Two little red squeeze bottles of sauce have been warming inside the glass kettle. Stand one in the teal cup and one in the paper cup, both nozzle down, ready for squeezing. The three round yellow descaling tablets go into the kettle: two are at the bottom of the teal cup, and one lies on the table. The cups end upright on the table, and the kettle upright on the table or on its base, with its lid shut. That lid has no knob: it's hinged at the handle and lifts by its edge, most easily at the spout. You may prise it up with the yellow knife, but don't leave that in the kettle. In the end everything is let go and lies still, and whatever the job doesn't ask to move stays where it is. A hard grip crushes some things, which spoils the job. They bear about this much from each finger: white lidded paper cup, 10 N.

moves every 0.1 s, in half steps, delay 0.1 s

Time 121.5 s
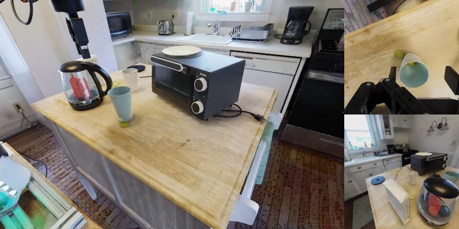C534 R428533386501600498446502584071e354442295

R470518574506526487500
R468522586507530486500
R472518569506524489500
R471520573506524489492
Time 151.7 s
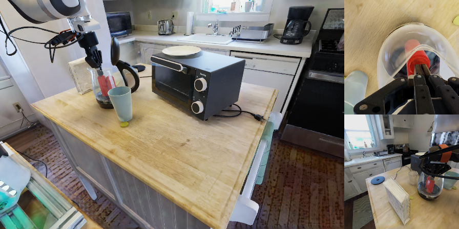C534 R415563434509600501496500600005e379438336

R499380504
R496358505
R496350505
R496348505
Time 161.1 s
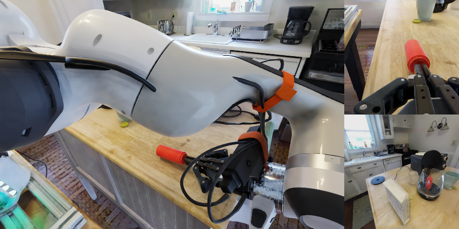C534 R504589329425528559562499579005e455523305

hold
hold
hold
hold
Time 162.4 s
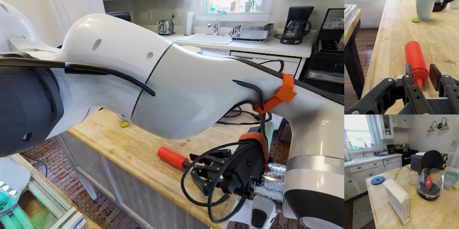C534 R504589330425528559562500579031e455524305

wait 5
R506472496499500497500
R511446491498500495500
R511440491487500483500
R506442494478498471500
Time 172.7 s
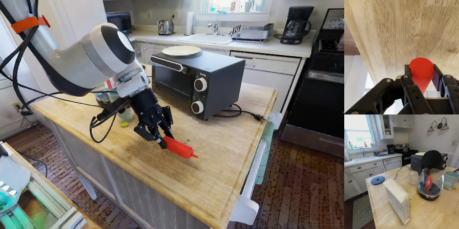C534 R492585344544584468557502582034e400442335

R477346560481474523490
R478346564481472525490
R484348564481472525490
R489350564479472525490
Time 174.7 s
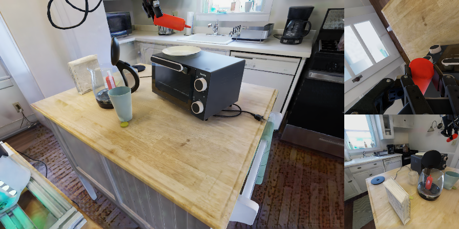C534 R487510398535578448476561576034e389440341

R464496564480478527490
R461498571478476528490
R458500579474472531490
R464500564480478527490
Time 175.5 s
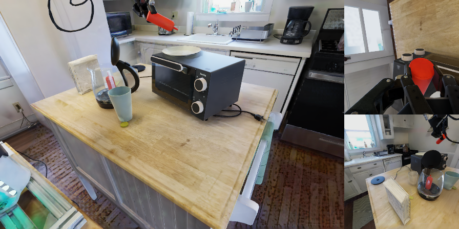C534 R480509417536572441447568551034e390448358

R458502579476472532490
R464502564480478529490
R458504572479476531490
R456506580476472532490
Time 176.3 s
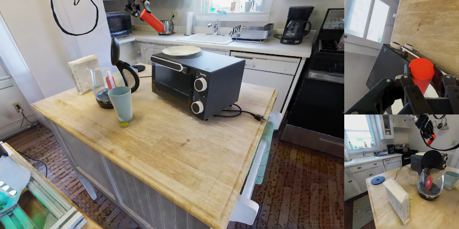C534 R472508436539566436426564521034e390461375

R447524588471464536490
R446532583469462536490
R448536577467462535490
R449544569467462535490
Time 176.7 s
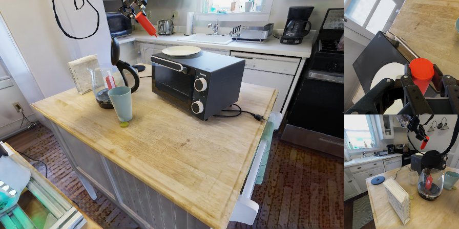C534 R465511447542562434416554498034e390473385

R447550562467462535490
R446560553469462536490
R444566546469462536490
R441572537469462536490
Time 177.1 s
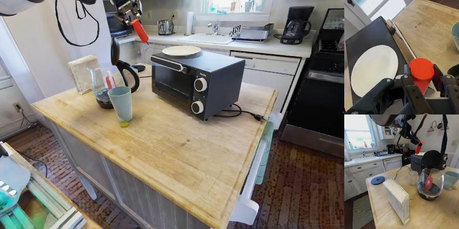C534 R458518457547558433413541473034e389486393

R440572528469464536490
R454554516476474528490
R459554514478474526490
R465554511478474526490
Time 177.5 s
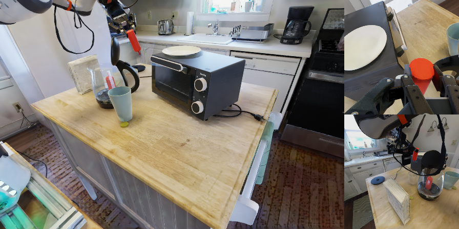C534 R449528462551554433415526455034e385492396

R466554512478474526490
R473540506484480522490
R475534504487482521490
R478530503487484521490
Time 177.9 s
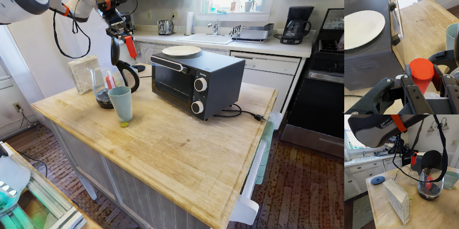C534 R445534464555552435418516445034e382492396

R478528501487486521490
R478526501487486519490
R480524502490488518490
R483524501490488516490
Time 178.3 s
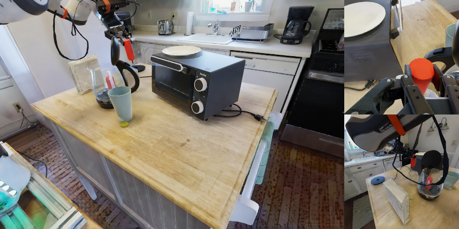C534 R443537465556552435421509440034e381492396

R483524501490488516490
R483524501490490516490
R485520499491490514490
R488514498494492513490
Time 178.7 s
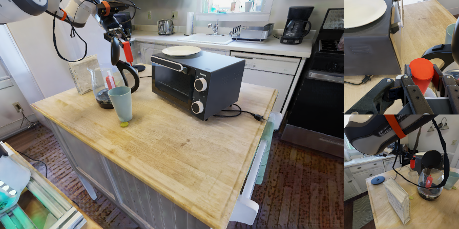C534 R441540466557551436423506436034e380492397

R492512497494494511490
R493510496496496511490
R493508496496496511490
R493508496496496511490
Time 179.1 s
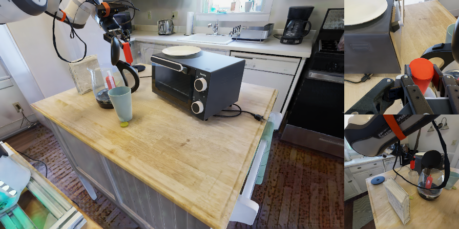C534 R441541466558551436424504435034e379492397

R493506496497498509490
R498502495499500508490
R499500496500500506490
R502498494
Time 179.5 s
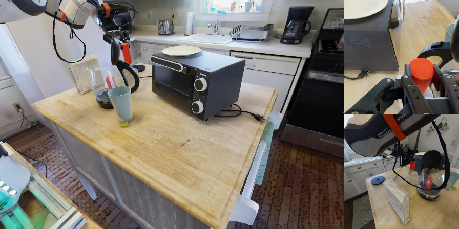C534 R440542466557552436425501434034e379492396

hold
hold
hold
R497504501
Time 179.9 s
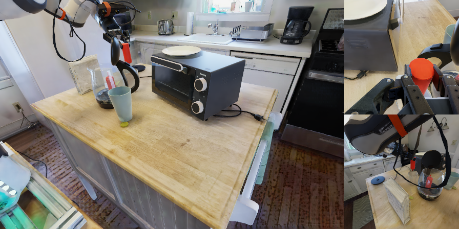C534 R440541466556553436425500434034e380490396

R497504501
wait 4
R496526501500502500490
R492550497497502501490
R494578498
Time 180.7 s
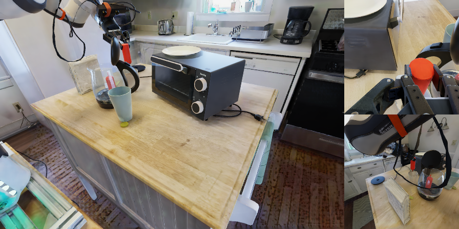C534 R440542466556553436425499434034e380490396

R496596499
R500578500
R503572499
R502564501
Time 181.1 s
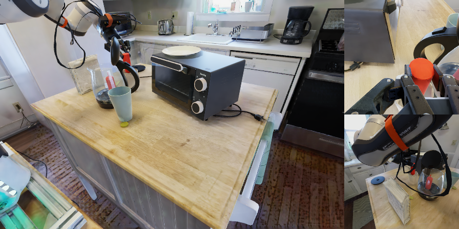C534 R439554465556552435425497434034e380493397

R502562501
R502546501
R504542501
R504538501
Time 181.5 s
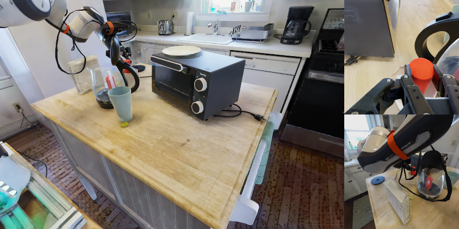C534 R439561465556552435425497433034e380495397

R503538503
R503536503
R504534501
R503532503
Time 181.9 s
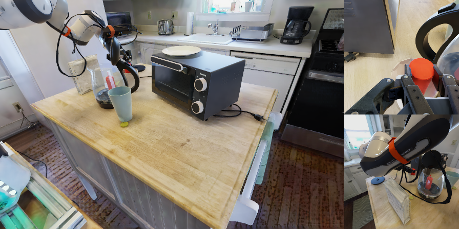C534 R439565465556552435425497434034e380497398

R503530503
R505530504
R505524504
R505520504
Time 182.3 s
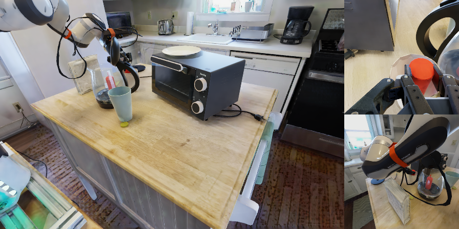C534 R438568465556552435425497433034e380498398

R503514503
R503512503
R503510503
R503510503
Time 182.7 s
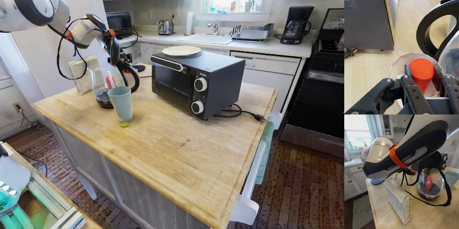C534 R439569465556552435425498434034e380499398

R502508505
R502504505
R501502504
hold
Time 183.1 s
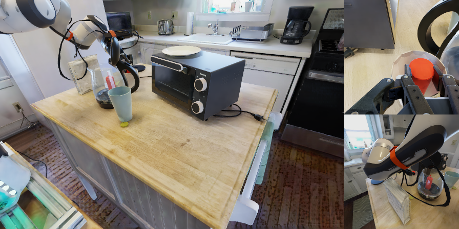C534 R439571465555552435425498434034e381500399

hold
R499496497
R498496495
R498496495
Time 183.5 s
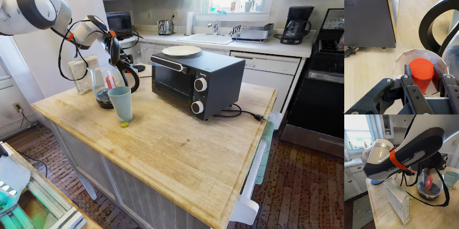C534 R439571466555553436425499434034e381501399

R498496495
R498496495
R499496496
R499496497
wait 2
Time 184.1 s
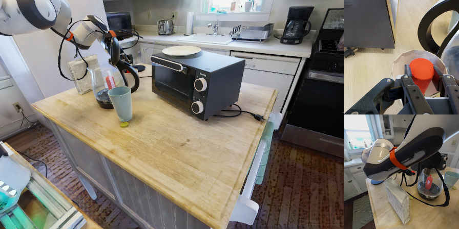C534 R439571465555552435424498435034e381501399

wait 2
R500498500499498502514
R500498500499498502512
R500498500499498502512
R500498500500500500507
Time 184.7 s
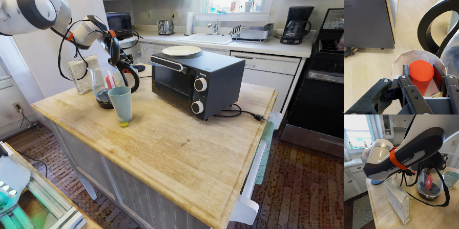C534 R439571465555552435424498434042e381501399

hold
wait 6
R496472505
R490446509
R475426512507508498500
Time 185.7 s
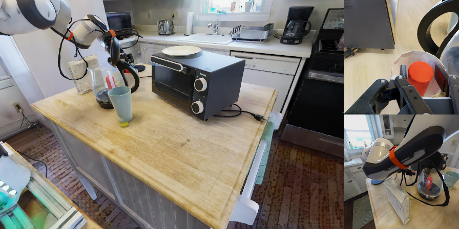C534 R439569465555552435424498435045e381501399

R458416513515518494500
R444432510523528493500
R437452506529536489500
R435470503532540486494
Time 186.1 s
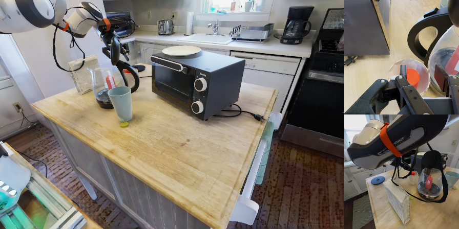C534 R433557467549557434419503442045e380499399

R437478500533544484494
R436480497533546484492
R434476496532546486500
R434474494532546486495
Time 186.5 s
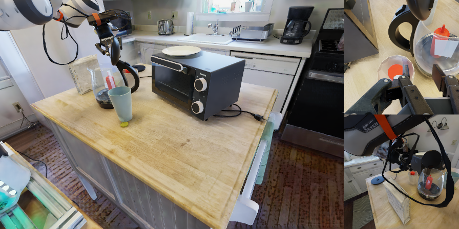C534 R423553467539565435409517462038e380496398

R436474491532546486500
R440476484532546486500
R444480483532546486500
R451484477532546486500
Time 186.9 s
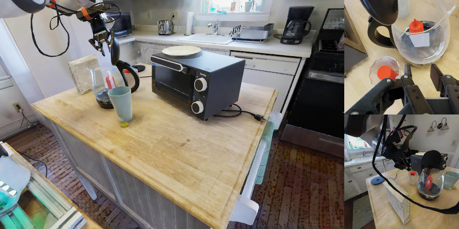C534 R414548468529574439404526487034e379488395

R457486472532546486500
R465490467532546486494
R469492460532546486494
R476494454533546484494
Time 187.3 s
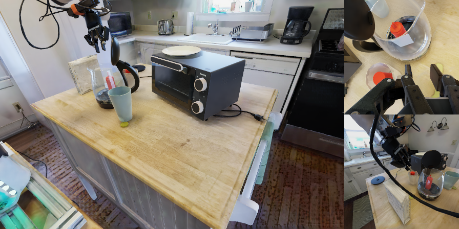C534 R408545467520582447406532514030e379474388

R481496449535546484500
R490500444534546486500
R495500439534546486500
R503502436534546486500
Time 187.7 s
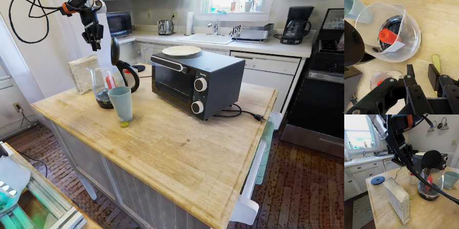C534 R405542463515589457414533540027e378460377

R507504435536546487500
R513506431536546487500
R516508429536546487500
R521508427536546487495
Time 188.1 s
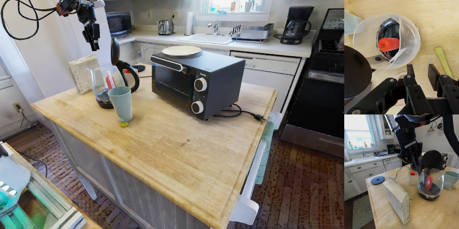C534 R407541457513594470428530563027e379449363

R525508426536546487495
R529508427536544487500
R533506427537544485500
R525506445527530488500
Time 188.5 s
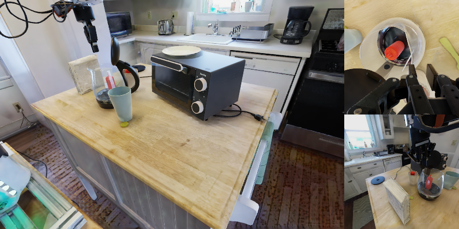C534 R410542449512598483447521582022e379441348

R522504448525528488500
R523504457525526488500
R526504460523526487500
R523504470518518491500
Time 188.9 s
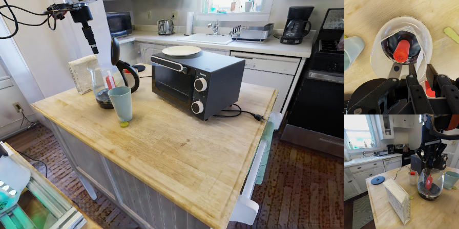C534 R413542442514599492461513591022e380438336

R522502472515516493500
R522502478515516493500
R524502479516516491500
R524502479516514491500
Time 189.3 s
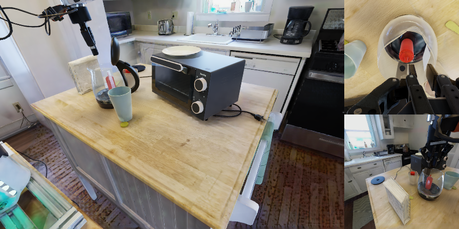C534 R414542438516599498469507595022e380437330

R524500479514514490500
R524500479513514492500
R522498484511510493500
R518500489508506494500
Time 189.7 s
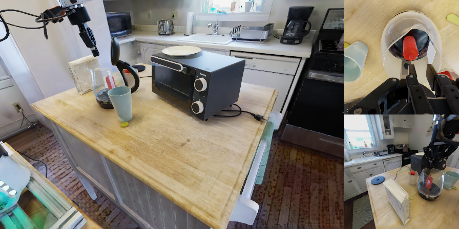C534 R416542436518598501476503597022e380436325

R516500495506504494500
R515500499506502494500
R515500501506502496500
R515500501504502495500
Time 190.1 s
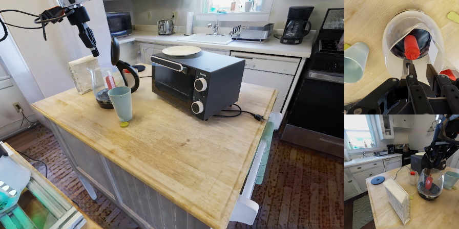C534 R416542435518598503478501597022e380436324

R513500498
R509500499
R504500499
hold
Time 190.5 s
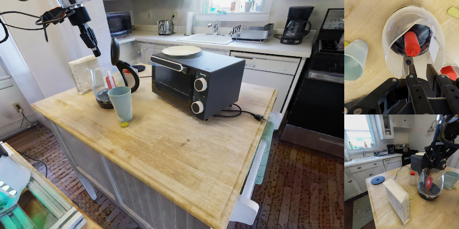C534 R418542435520598504479501598022e380436323

hold
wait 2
R511526504502492494500
R523550506504484489500
R530574506503480486500
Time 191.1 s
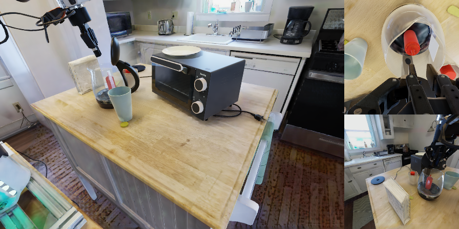C534 R419543435522597506477500597022e380436323

R532582507501480485500
R525568508499484489500
R518560510498490493500
R513550511499494496500
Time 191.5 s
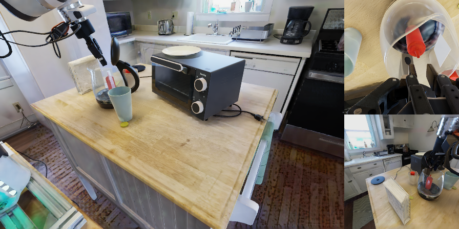C534 R422553435528595510468500595022e380436326

R511544510
R511536510499496497500
R509534510
R509530510
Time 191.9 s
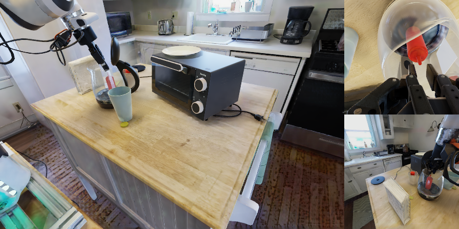C534 R423558435529595511465500594022e381437330

R508530507
R508530507
R508530507
R508528507
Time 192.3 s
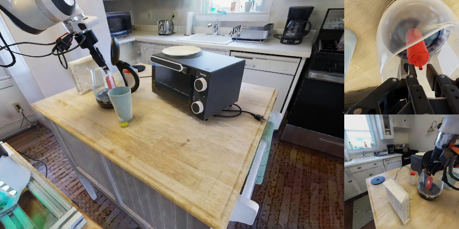C534 R423561435529595511464500593022e381437332

R508524507
R508518507
R508514507
R508510507
